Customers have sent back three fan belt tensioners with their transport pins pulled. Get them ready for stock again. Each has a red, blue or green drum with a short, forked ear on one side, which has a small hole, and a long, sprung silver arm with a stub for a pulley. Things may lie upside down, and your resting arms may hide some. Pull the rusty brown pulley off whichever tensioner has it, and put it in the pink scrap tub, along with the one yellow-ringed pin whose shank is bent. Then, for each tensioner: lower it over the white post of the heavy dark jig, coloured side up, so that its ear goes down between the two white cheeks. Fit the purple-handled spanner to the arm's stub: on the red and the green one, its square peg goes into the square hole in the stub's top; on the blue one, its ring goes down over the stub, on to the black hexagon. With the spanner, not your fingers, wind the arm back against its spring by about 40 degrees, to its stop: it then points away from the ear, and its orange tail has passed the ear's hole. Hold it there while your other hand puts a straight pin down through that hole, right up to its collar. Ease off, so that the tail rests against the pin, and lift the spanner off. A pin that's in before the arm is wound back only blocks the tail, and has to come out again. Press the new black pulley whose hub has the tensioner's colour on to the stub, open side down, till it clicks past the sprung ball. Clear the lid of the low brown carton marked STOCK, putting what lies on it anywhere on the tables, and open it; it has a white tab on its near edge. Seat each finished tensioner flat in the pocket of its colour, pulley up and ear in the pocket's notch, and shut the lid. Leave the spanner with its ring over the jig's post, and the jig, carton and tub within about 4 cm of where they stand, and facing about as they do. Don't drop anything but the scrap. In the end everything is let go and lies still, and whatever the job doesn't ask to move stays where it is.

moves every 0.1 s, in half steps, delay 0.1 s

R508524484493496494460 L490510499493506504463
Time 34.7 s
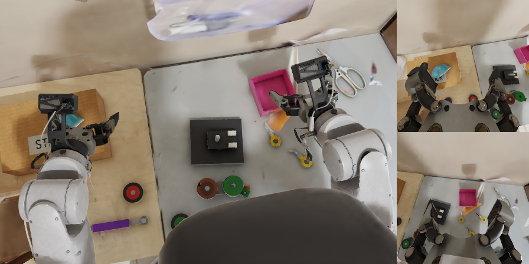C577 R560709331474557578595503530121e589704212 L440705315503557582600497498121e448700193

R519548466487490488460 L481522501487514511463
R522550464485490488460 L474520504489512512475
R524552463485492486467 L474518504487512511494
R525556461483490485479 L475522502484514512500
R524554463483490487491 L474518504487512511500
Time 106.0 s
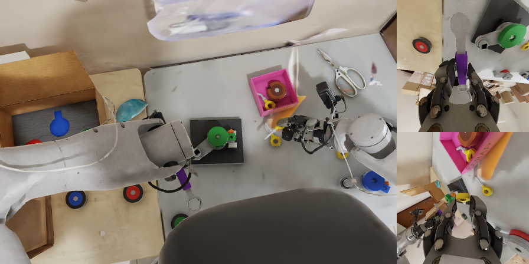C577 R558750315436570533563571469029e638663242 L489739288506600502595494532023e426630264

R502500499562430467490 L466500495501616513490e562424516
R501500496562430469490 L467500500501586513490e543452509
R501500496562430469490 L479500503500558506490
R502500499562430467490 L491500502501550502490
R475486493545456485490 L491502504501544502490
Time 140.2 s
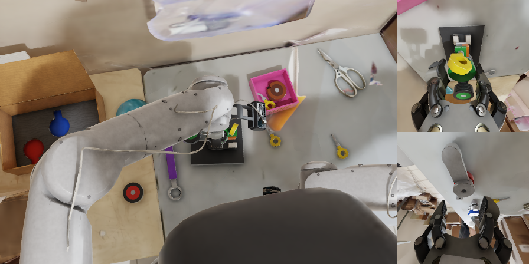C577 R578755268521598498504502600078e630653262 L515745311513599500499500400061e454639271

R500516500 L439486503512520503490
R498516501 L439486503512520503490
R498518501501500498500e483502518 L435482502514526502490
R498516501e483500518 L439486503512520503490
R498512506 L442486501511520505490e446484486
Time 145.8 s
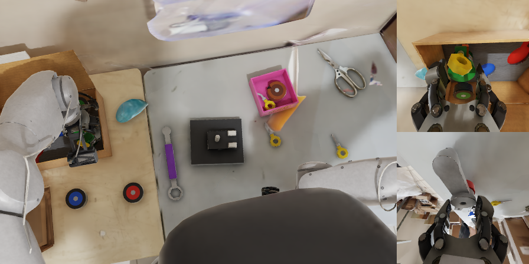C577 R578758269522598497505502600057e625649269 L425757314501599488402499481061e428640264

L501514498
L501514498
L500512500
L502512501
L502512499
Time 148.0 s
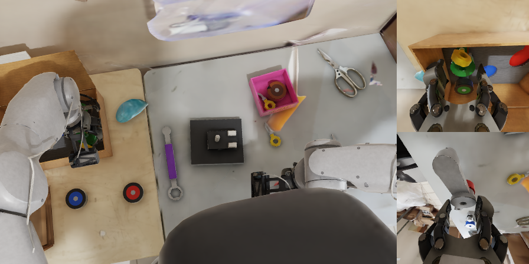C577 R562750275492599491503509600057e629644265 L425758314502599488402499481068e428640264

R458472534496502532490 L494440500
R458470534495502536490e519504476 L494440500
R460472535495502536490e519508476 L511458497501486496518
R460474533495504536490 L529478493501474490518
R469480525496502530490 L540486490500470485511
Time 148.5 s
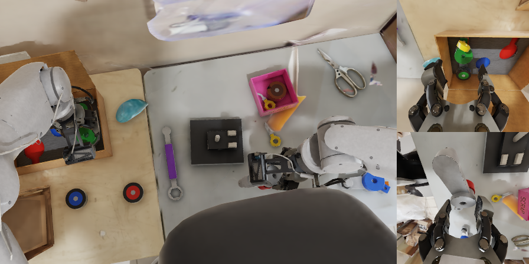C577 R549742283461591486498515599057e633644261 L427745314504599489403501475079e423628263

R480486520498502522490 L539486492500470485500
R483490516497502518490 L539486494498470485500
R481488516497500518490 L539486492496470482500
R479488517497500520490 L537486493496470482500
R478488515499500520490 L537486493496470482500
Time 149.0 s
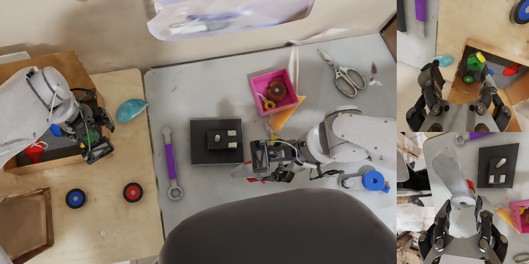C577 R542738287443581483495517598056e634645260 L437742312521597490415514449085e418626259

R479488515499500518490 L539484492495472480500e469508477
R478486513497500518490 L540484490493472478500e467512475
R477486517497500518490 L540488490494472476500
R478488515497500518490 L540490490492472475500
R479488515497500518490 L538490489490472475500
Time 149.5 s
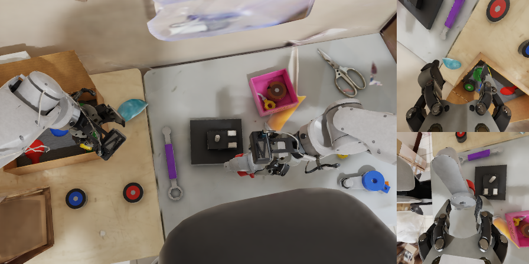C577 R536735290430569482492518598056e632647261 L447737311542591494435525428085e411628254

R478488515497500518490 L538490489491474473500
R477488517499500518490 L538490487491476473500
R478486515500500516490 L538490487489476472500
R478486513498502516490 L538488487487478472500
R476486514497500518490 L537488487485478471500
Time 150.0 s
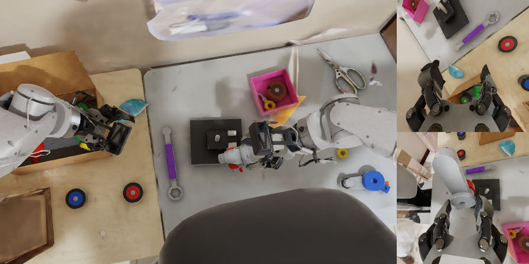C577 R530731294420557481489517598056e630649263 L458734309564577499461532414085e406633250

R478488513498500516490 L538490489485478469500
R478488515498500514490 L538490489485480469500
R476486514498500516490 L536490489483482471500
R476486514498500516490 L536490489483482471500
R480488511497500512490 L536490489483482471500
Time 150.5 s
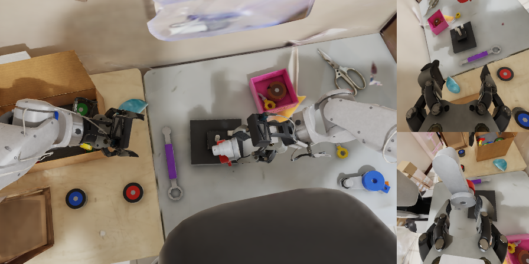C577 R524728297413545480487517598056e627652265 L468730307582557504486527405085e405639248

R483490510497502510490 L537490487481484470500
R482490512499502510490 L536490489480486472500
R483490510499500510490 L538490489480488472500
R485490511500500508490 L540488488478490472500e506538493
R485490511498500508490e486498515 L540490488478490474500e506538491
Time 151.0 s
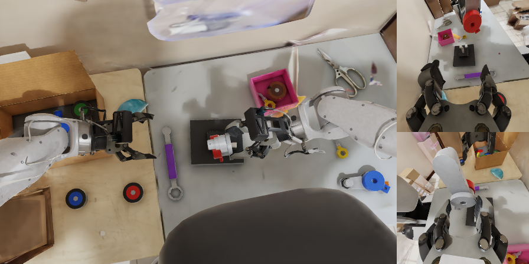C577 R520725299409537480486517597056e624654267 L477726305593535508504511401085e406646247

R485490509498500508490e486496515 L541490492478490474500
R487490509500500506490 L540490490477492476500
R487490511500502506490 L540490490477492477500
R489492512498502506490 L540488488475492477500
R489492510498502508490 L538488487476496479500
